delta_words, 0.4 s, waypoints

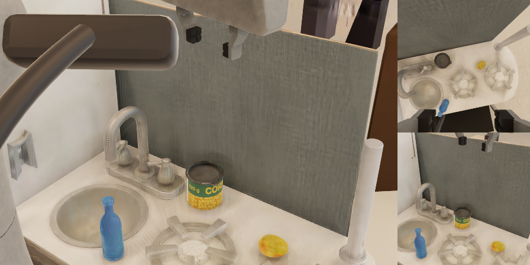R 16 256 624, 1 100 0, 67 -1 -74, 56. Camera 590, 0 53 85, 100 0 0

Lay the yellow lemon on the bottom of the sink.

R right 53 down 149 near 12 tipaway 1 cw 16 open 1
